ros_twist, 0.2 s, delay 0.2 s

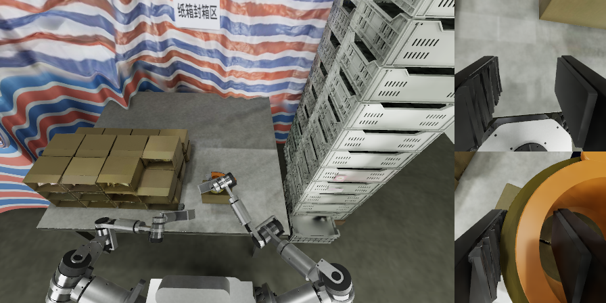R 549 36 172, 53 18 -83, 37 -93 4, 30. L 389 140 128, 46 -23 -86, 0 -97 26, 40. Camera -76 -65 1245, 62 1 -78, 3 -100 1

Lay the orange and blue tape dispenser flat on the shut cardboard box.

right_twist: {linear: {x: -0.004, y: 0.001, z: -0.014}, angular: {x: 0.00, y: 0.00, z: 0.00}}
right_gripper: {position: 0.000}
left_twist: {linear: {x: 0.000, y: 0.000, z: 0.000}, angular: {x: 0.00, y: 0.00, z: 0.00}}
left_gripper: {position: 0.039}
